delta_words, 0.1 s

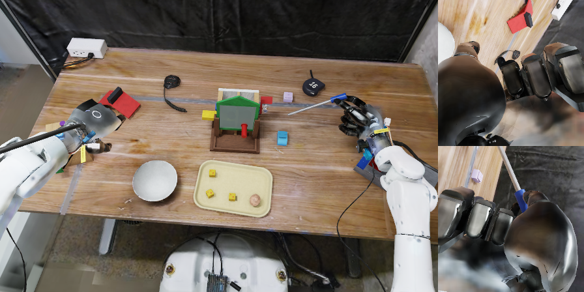R 354 704 586, -71 -13 69, -48 -63 -61, 14, tips 7 -146 239, 6 -168 240, 13 -139 144, 30 -147 140, 45 -146 122. L -280 660 427, -20 93 30, 23 -26 94, 35, tips -41 136 239, -41 180 239, -17 145 149, 0 151 138, 18 158 128. Camera 900, 0 86 52, 100 0 0

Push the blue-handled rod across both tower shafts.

R left 6 down 9 near 3 tipnear 4 cw 3 tipleft 8 close 14t500500500i500500500l500500500 L right 0 open 3t500500500i500499500l500500500
